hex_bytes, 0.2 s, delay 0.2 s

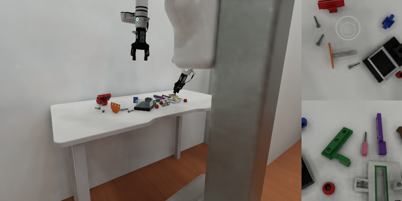R 172 190 1021, -31 89 34, 72 -2 70, 22. L -53 -19 808, -5 100 6, 80 0 60, 62. Camera 273, 0 24 97, 100 0 0

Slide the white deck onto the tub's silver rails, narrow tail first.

7DA8507F47FA821844A50800800800800800800000
